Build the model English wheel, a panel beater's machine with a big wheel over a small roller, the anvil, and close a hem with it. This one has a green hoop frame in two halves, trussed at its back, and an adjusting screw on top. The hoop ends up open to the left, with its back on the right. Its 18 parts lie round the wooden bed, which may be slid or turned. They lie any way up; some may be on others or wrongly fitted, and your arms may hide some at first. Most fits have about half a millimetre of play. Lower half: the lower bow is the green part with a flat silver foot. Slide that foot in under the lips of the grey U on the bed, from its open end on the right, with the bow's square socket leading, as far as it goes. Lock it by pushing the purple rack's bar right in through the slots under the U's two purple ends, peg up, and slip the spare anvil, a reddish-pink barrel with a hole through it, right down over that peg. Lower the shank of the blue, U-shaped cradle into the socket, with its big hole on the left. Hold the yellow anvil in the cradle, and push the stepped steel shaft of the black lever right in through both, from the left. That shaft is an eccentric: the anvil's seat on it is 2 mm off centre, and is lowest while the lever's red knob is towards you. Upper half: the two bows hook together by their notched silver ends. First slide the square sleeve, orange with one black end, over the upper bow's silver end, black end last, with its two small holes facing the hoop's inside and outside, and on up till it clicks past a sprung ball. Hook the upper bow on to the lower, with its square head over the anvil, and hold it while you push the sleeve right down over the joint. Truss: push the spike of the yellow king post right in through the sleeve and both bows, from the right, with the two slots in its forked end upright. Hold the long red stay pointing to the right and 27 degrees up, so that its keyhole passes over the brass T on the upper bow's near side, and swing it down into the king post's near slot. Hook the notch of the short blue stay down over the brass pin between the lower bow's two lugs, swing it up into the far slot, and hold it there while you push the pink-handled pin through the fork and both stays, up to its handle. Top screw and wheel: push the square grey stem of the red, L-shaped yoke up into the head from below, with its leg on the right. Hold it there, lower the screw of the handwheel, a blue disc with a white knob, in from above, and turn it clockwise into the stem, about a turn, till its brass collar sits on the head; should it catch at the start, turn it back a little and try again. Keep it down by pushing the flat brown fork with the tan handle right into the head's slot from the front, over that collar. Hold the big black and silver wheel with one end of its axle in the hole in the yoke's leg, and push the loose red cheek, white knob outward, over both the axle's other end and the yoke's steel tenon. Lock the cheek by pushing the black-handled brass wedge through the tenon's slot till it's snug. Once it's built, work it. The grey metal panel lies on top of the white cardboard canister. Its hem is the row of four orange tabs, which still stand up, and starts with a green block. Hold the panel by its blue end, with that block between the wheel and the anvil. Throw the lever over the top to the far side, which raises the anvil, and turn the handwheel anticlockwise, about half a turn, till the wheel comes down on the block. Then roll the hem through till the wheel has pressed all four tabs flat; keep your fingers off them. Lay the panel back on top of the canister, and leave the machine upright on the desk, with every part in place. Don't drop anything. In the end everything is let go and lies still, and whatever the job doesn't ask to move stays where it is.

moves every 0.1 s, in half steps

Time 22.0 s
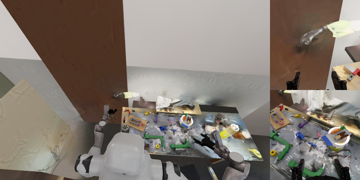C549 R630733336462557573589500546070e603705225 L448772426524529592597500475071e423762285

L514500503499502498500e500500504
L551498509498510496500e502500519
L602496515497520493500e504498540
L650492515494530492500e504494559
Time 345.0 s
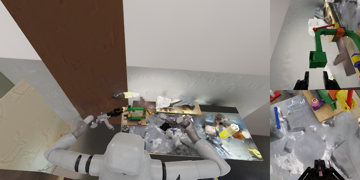C549 R565768370450584520546506588005e623694281 L479733394589510544496599487031e371719300

R416470547492522527495e493500549
R422472542489522524495e491498550
R428478535484522520495e489496550
R431480527481520517495e488494549
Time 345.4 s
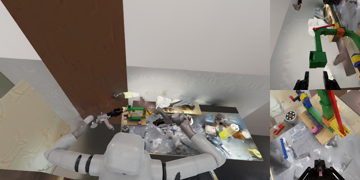C549 R548762378439576522558524578005e621694291 L479733394589510544496599487031e371719300

R436484519480518515495e487492547
R445488513481514510495e486490543
R450492506480512509495e487490540
R455492502479510507495e485490537
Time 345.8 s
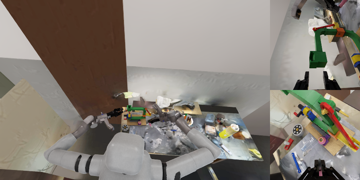C549 R536759380434573518563541566005e618692299 L479733394589510544496599487031e371719300

R462494497480508504495e486488534
R468496496483506501495e487488530
R473498494485504500495e489490524
R480498493487504501495e491492519
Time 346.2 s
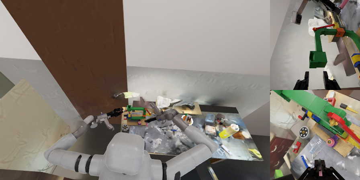C549 R529758379433573511565550557005e616690305 L479733394589510544496599487031e371719300

R487502495491502499495e493494514
R495502498e495498509
Re498500505
hold
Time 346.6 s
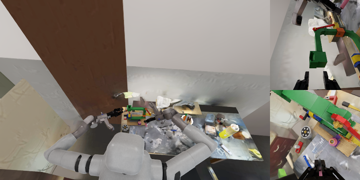C549 R528758378433574510565552556005e615689306 L479733394589510544496599487031e371719300

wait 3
L502510499503498501500e500500500
L510534498509492507500e501500502
L522556491516488513500e500498504
L530558474523490514500e500496504
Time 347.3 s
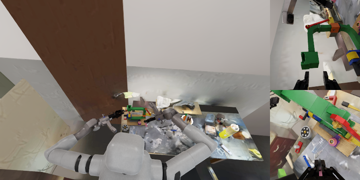C549 R528758378433574510565552555005e615689306 L481740393585510552490599497031e371719301

L532546463526492511500e500496504
L528530458525496507500e500496504
L520516465517500504500e499496503
L508506483507502501500e500498500
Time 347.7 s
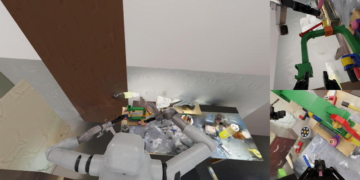C549 R528758378433574510565551555005e615689306 L486746387583506555485598512031e371718302

L502500495
hold
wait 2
L504506500501498502500e503504501
L521526498502496506500e510518509
